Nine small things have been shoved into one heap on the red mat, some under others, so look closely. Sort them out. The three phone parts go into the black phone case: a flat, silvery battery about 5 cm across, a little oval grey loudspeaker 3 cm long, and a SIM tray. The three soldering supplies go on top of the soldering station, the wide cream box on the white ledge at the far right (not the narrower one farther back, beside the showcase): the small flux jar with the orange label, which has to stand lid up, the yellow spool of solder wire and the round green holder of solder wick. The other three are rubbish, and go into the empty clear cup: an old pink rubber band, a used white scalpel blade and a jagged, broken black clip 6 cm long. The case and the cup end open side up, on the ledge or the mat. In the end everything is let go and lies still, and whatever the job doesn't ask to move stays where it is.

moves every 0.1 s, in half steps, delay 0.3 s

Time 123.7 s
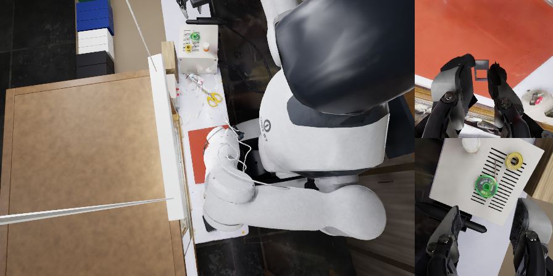C576 R484703434515592464407500462057e528607411 L511758292499600500562501422013e510629247

L577468348500496497490e523440427
L591462381504494493490e526444433
L586464418505494491490e525456445
L558474457505494494490e519474466
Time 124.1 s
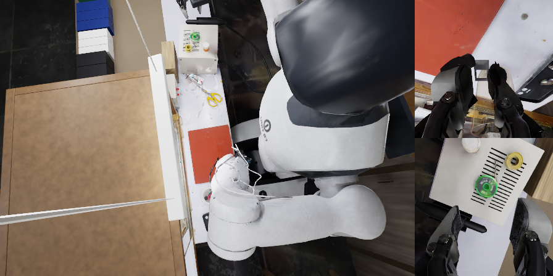C576 R484703434515592464407500462057e528607411 L518756263496600497561500421013e512620236

L524488484e507488485
L505496497
hold
hold
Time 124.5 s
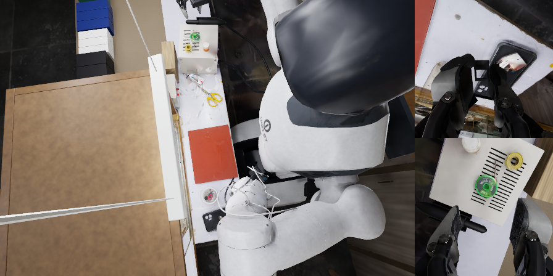C576 R484703434515592464407500462057e528607411 L532750249500600500564500423013e516613226

hold
L485508493e500504497
L452528470503496503490e496514489
L415550433505494504490e494524479
L399560390500494503490e495532472
L405554361496498502490e495534472
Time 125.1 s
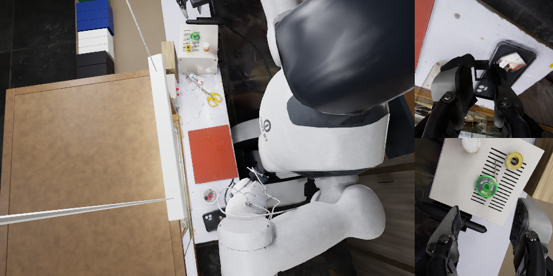C576 R484703434515592464407500462057e528607411 L530751248500600501564501423013e516613225

L429540361493502499490e498530475
L461522398493502499490e499520483
L485510456e498510493
L498504490
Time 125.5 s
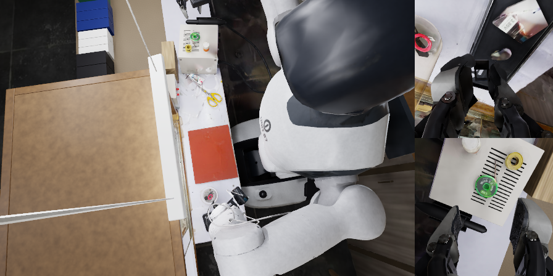C576 R484703434515592464407500462057e528607411 L514761231499600503565503424013e515618221

hold
hold
hold
L502508501
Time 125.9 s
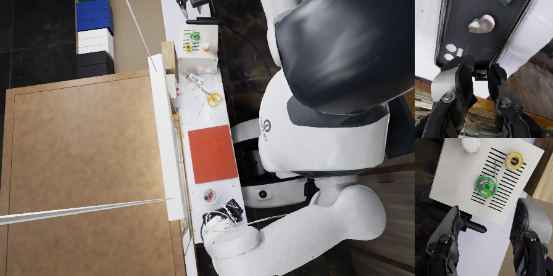C576 R484703434515592464407500462057e528607411 L509763218500600500564500423013e515620219

L500514500
L500516500
L499516502
L499514502
L499512502
L499510502
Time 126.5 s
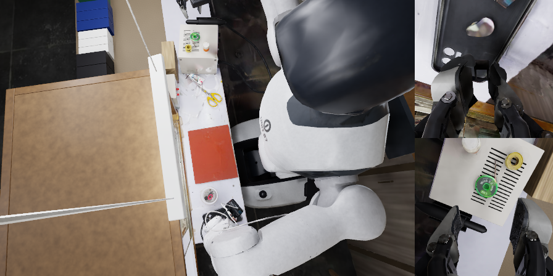C576 R484703434515592464407500462057e528607411 L509766218500600500564500423013e515623219

L499510502
L499510502
L499510502
L499510502
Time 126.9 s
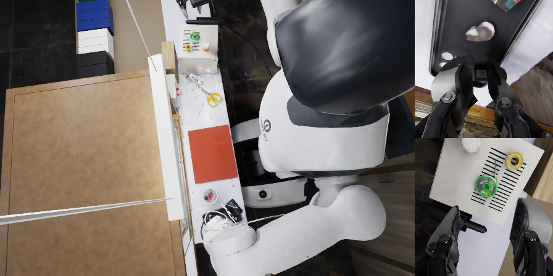C576 R484703434515592464407500462057e528607411 L509768218500600500564500423013e514625218

L499510502
L499510502
L500510503
L499510504
